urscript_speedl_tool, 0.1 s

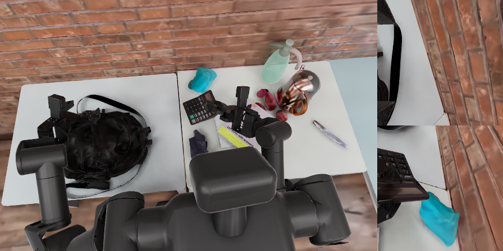R 103 972 469, -54 57 62, 84 45 31, 25. L -408 891 423, 22 58 78, 96 2 -28, 108. Camera 1102, 0 94 35, 100 0 0

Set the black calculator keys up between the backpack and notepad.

speedl(in_tool([-0.015, -0.084, 0.100, -0.15, 0.12, 0.11]), a=5) # right
rq_move(255) # right
speedl(in_tool([0.000, 0.000, 0.000, 0.00, 0.00, 0.00]), a=5) # left
rq_move(0) # left
